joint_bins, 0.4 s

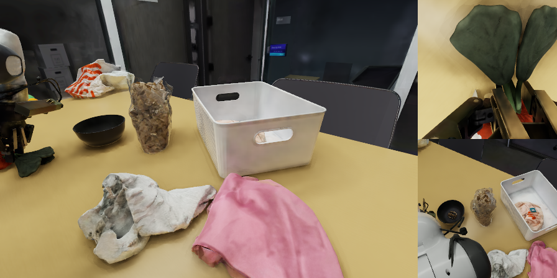R joints 14 17 44 -128 0 135 -71, 234 462 34, -26 3 -97, -76 -62 19, 28. Camera 174 -333 341, 70 55 -46, 61 -79 -4

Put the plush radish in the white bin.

127 127 129 129 130 126 126 1
